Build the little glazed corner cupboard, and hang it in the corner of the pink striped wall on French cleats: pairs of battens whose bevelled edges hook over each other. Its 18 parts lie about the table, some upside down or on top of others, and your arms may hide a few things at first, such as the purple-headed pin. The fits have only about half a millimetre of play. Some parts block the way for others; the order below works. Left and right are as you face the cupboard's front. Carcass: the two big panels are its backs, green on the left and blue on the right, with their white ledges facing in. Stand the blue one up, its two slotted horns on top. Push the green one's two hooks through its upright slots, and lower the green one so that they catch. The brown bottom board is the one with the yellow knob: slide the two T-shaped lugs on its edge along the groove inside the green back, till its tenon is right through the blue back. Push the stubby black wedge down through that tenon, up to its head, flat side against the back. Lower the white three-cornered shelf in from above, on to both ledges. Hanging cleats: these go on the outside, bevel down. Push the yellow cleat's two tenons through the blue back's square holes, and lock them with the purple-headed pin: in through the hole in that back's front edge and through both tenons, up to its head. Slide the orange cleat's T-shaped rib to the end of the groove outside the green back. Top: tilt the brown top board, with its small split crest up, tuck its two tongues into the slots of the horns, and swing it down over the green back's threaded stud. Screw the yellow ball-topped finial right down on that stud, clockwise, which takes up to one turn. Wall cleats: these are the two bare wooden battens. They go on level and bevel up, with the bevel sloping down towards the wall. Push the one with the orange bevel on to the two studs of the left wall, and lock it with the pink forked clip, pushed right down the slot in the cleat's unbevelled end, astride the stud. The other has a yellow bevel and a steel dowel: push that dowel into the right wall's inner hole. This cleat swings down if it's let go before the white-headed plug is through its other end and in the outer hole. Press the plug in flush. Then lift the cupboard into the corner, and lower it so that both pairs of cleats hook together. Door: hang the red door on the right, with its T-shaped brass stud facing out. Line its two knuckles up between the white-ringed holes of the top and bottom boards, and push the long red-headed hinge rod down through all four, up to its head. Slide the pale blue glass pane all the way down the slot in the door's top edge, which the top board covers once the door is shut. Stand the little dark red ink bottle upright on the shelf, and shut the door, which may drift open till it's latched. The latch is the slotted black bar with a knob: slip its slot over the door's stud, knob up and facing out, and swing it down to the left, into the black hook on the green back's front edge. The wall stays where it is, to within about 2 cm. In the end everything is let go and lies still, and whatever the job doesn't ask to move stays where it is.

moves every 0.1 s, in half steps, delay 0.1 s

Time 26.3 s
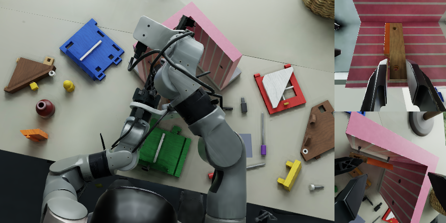C575 R504680337491584554546456577084e522648273 L496702331535502594499600498022e443703266

L504498499
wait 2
L498500501
L495498504502500499490
L497498503
L495500504
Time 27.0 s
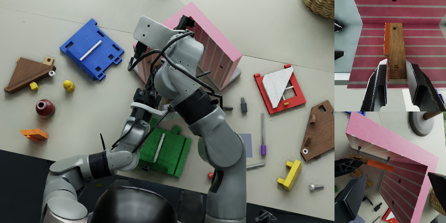C575 R504680337491584554546456577084e522648273 L497701331536501593501600499022e443703266

L495502504
L495502504
L495502504
L494502502
L496502501
